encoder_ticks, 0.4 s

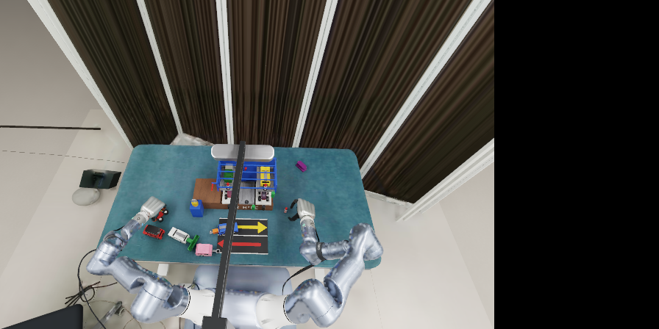R joints 47 -73 14 -115 -18 74 -26, 425 -219 126, 16 73 -67, 98 -21 1, 46, tips -24 92 114, -39 130 134, -34 77 77, -48 82 64, -65 80 58. L joints -30 -80 -3 -44 105 48 -15, 429 450 12, 0 0 -100, 92 -40 0, 50, tips -4 92 124, 12 131 148, 13 82 72, 32 78 72, 49 80 66. Camera -93 -35 1273, 56 3 -82, 5 -100 0
2586,1222,2206,737,1848,2891,1754,46,-24,92,114,-39,130,134,-34,77,77,-48,82,64,-65,80,58,1707,1135,2011,1545,3242,2596,1878,50,-4,92,124,12,131,148,13,82,72,32,78,72,49,80,66

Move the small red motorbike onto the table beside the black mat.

2586,1222,2206,737,1848,2891,1754,51,-24,92,114,-39,129,134,-34,77,77,-48,82,64,-65,80,58,1704,1207,2003,1445,3221,2578,1910,37,-4,92,125,12,131,148,13,82,72,32,78,72,49,80,66
